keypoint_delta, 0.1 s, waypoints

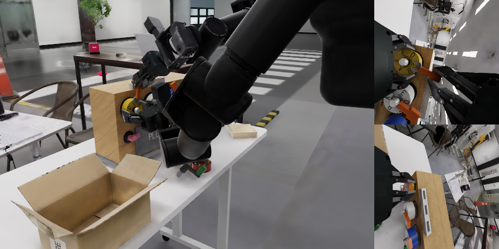R -148 201 954, -64 67 38, 65 20 74, 22. L -176 284 955, -76 -10 64, 64 -22 73, 66. Camera 500, 0 33 94, 100 0 0

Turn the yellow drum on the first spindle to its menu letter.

R498513499515506514486498482 L501500501471509468525491528
